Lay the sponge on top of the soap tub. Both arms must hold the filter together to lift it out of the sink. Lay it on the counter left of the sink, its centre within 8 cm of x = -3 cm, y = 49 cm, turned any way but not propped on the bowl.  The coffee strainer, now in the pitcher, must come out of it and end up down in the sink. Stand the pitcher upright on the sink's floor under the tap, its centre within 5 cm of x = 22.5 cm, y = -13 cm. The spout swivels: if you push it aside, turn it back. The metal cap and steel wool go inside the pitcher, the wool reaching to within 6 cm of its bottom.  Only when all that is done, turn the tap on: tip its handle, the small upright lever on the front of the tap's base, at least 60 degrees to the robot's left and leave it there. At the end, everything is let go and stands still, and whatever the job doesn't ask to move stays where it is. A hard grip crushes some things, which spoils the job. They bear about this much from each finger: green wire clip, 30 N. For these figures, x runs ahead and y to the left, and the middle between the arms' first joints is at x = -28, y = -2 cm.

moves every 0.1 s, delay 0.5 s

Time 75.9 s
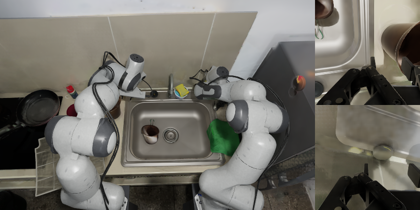C560 R573780446488591539405500470068e589659327 L449755406471596495404471501047e440643303

L488499497503499501500
L491500497
L494501496
L496502496
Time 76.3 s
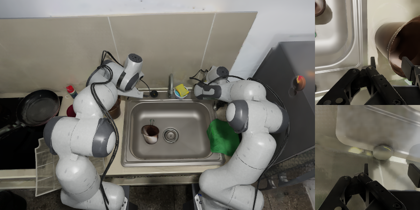C560 R573780446488591539405500470068e589659327 L445754406469595496405469500047e439643302

L497502496
L498502496
L498502496
L498501497
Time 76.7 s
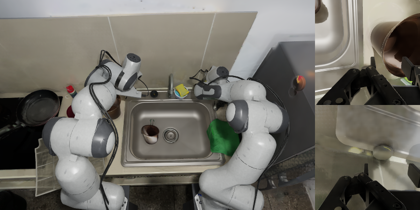C560 R573780446488591539405500470068e589659327 L443753407468595496405467499047e439643302

L499501498
hold
hold
hold
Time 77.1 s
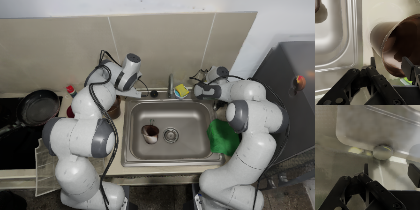C560 R573780446488591539405500470068e589659327 L442754406467594497406467499047e439642301

hold
hold
hold
hold
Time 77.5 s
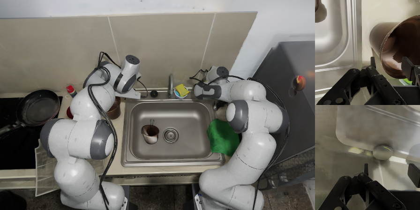C560 R573780446488591539405500470068e589659327 L441754406468595498405468498047e438642300

hold
hold
R498512504497500499494 L497509502
R496524507495500498494 L495518502
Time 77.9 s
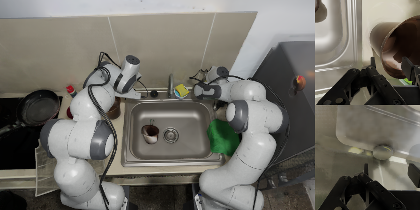C560 R573780446488591539405500470068e589659327 L442754405468595499405468498047e438642300

R495535513495500498495 L491530502
R494540518496501497500 L490536502
R494537519497501498500 L490535502
R496531518498502498500 L491532502
R497523517 L492526502
R500517515 L493521502
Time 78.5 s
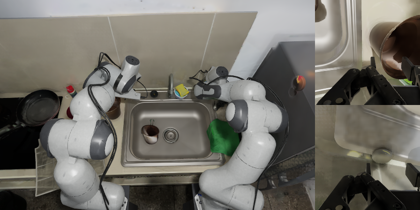C560 R573783445488593536405499469061e589660328 L441755406468595499405468498047e438642300

R500513513 L494517502
R500509510 L494514502
R500507509 L494513502
R500506508 L494513502
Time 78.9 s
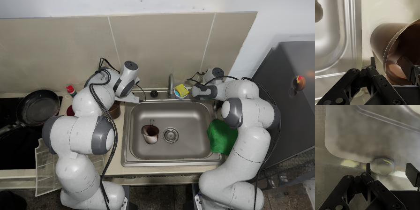C560 R571793448488594532405498469061e588667334 L439765406468595498405468498047e438644304

R500505507 L494513502
R500505507 L494513501
R500504507 L495511501
R500503506 L496508501
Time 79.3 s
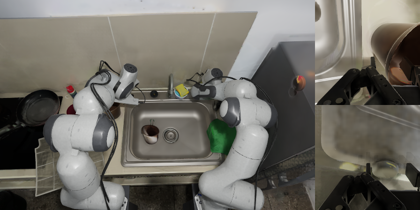C560 R571797450488594532405498469061e588670337 L437769406468595498405468498047e438645306

R500503506 L497506502
R500502506 L497504502
R500502506 L497503502
R499502505501501498460 L498503502500500501460
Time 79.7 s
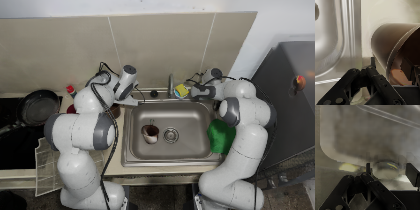C560 R571798450488594532405498469061e588671337 L436772406468595498405468498047e437645307

R499502503501501499460 L499503501500500501460
R500501502501500499460 L501502501500500501460
R501500501501500500460 L502500501500500500466
R501500501501500500460 L502499501500500500475
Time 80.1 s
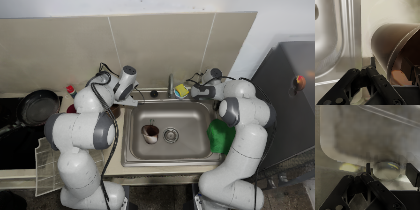C560 R571798451489594532405499469061e588672338 L436773406468595498405468498047e437646308

R501500501500500500460 L500499501500500500484
L500499501500500500491
L500499501500500500491
L500499501500500500491
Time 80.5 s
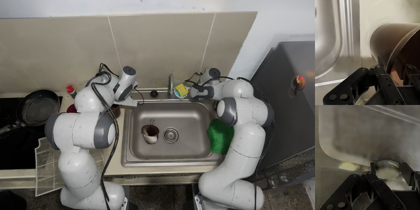C560 R571799452490594532405500470048e586672338 L435774406467595498406467498021e438646308

hold
hold
hold
hold
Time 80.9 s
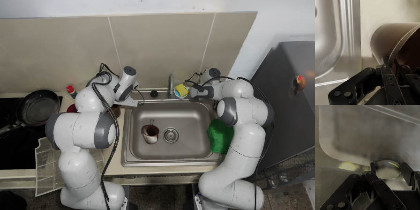C560 R571799452490594532405500470048e586672338 L436774406467594499406467498009e438646308

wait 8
R502489497 L500489499
R503478493 L500479499
R506460480500503502490 L508463493499504500491
R508442468499507503490 L517449484499508500491
R507439455497511505490 L528451474498513500491
R504445442494515506490 L536459466498516499491
R500460436492514506490 L535472462498516499491
R498470431491516506490 L528484461498514499491
R498475429491517507490 L521489464498512499491
R498480436492515506490 L514493470498509499491
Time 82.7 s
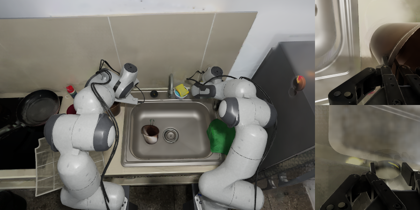C560 R573792451490594534404500474048e587668335 L437766407466594501406466501009e438644305

R499479434492516506490 L507494478498506498491
R500478433491517507490 L503496483499504498491
R500480438492516506490 L501497487499503498491
R501480440492515505490 L501498488
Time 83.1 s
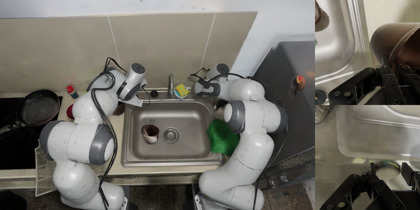C560 R575780442490594532401493489048e586657325 L448757401466594506407466515009e439640296

R500483444493513504490 L501498489
R499486448493512504490 L501498489
R499488452494510503490 L501498491
R499490456495509503490 L500498493
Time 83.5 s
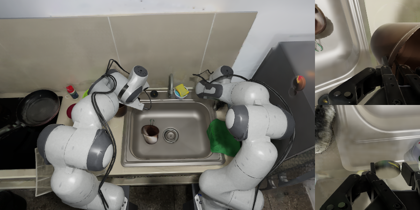C560 R576774430488595528401486505048e585649316 L450756398466594506408465520009e440639292

R499492460495507502490 L500498497
R498494463496506502490
R498495465496505502490
R498495466496505502490 L500502502
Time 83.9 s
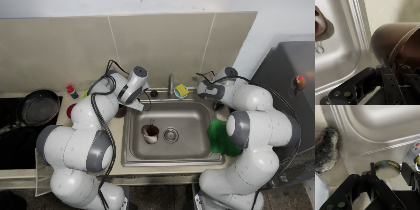C560 R576770421486596525404481519048e582644308 L450756396467594506408466521009e439639291

R498496467496505501490 L500502502
R498496468496504501490 L501502502
R498497471497503500490 L501502502
R498498474497502500490 L501502502
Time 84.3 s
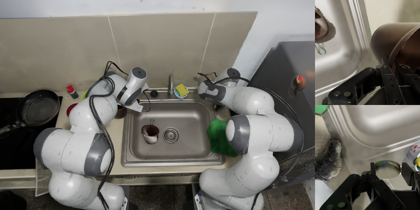C560 R577767417486596524405479525048e581642304 L450755394468594506408467522009e439638289

R498500476497502500490 L501502502
R497501477497502500490 L500502502
R497501477497501500490 L500502502
R497501477 L500501502
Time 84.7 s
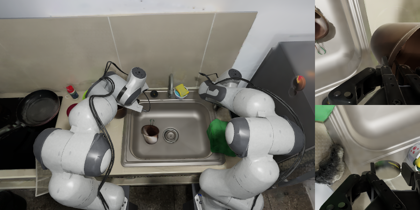C560 R577766414485596524407478529048e579641301 L450755395468594507408467522009e439638289

R498500480 L500500502
R499500485 L500499502
R500499491 L500499502
R500500497 L500499502
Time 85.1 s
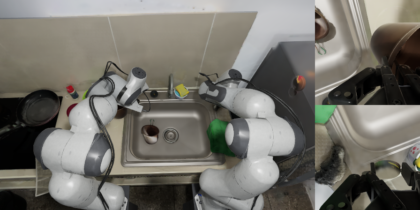C560 R577766413485596523407478530048e579640300 L450756394468594506408467522009e439638289

L500499502
R500501503
R500501503
R500501503
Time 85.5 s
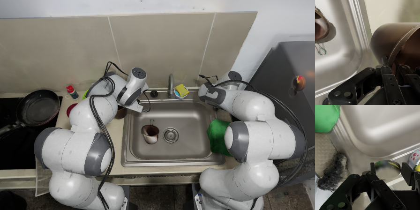C560 R576766408485597521407479531048e578639297 L450756394468595506408467522009e439638289

R499501503
R499501503
R499501503
R499501503
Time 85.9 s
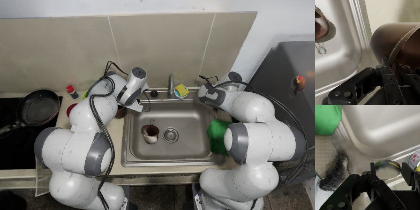C560 R576765407486597521407480531048e577639296 L450756395468595507408467522009e439638289

R499501503
R499501503 L506500497500503500491
R499501503 L513500494500508500491
R500501502 L526501489500515500491
L537501484500522500491
L544502479500526500491
L544501475501528501491
L542499474501529501491
L540497473502529501491
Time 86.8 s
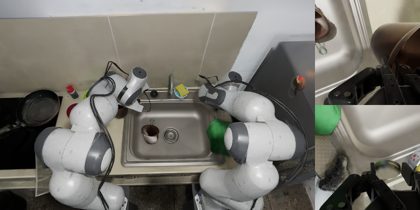C560 R576766407485597521407479531048e577639296 L452756395468595507409468524009e439638289

L538497474502529501491
L537497474502529501491
L537498475502530501491
L538498475502530501491
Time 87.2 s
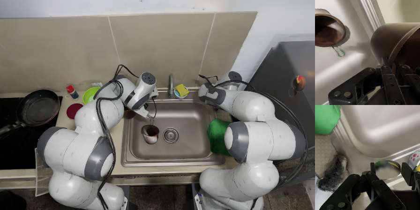C560 R576766408485597521407479531048e578639297 L466758391471595513416469545009e441638288

L539500476502529501491
L540502477502528501491
L528501482502521501491
L529504486502521501491
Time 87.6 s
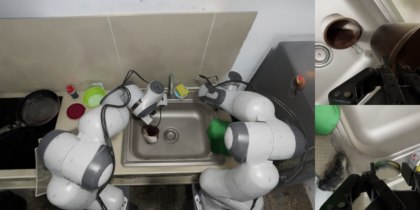C560 R576766408485597521407479531048e578639297 L479758386476595520431469565009e442637283

L531506489502521501491
L529507490502520501491
L535513492502519501491
L539517495501519501491
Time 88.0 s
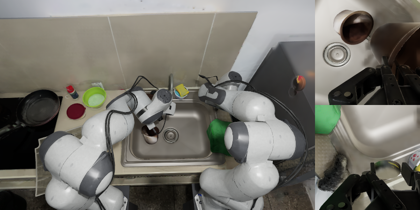C560 R576766408485597521407479531048e578639297 L492759380483595525450469581009e443636281

L543520497501519500491
L546522501501519500491
L548523505501518500491
L548524507500517501491
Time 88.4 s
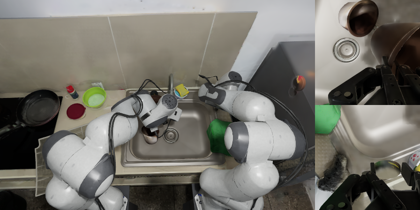C560 R576766408485597521407479531048e578639297 L501760377487595529465469588009e445637281

L537519507500513501491
L534523509500511500491
L533528511501511500491
L534532513501511500491
